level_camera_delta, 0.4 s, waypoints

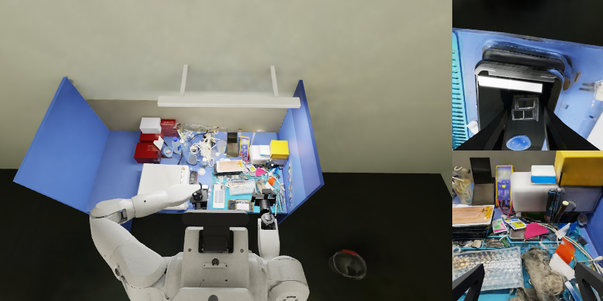R 220 1253 421, 0 38 92, 100 1 -1, 89. L -152 1375 392, -1 100 0, -99 -1 -13, 35. Camera 1404, 1 88 48, 100 -1 0

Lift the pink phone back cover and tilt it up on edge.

L539465509500500498549
